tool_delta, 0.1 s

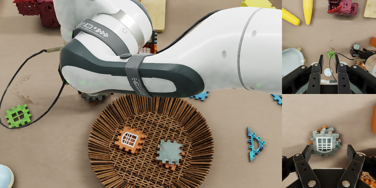R -106 838 501, 2 100 -3, 100 -2 -4, 72. L -304 559 581, 0 100 0, 100 0 1, 28. Camera 867, 0 86 51, 100 0 0

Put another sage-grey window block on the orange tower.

R506491506502502501501 L500500500500500500501
